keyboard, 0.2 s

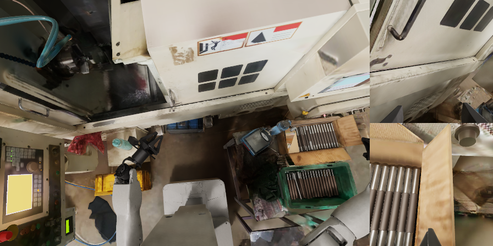R 752 929 114, -8 73 68, 98 -6 19, 0. L -189 850 133, 63 11 77, 70 -50 -50, 43. Base. Head -10 52. Camera 1150, -8 97 22, 100 8 0

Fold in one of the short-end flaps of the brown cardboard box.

R> d30 f6 w10 i5 q2 j3
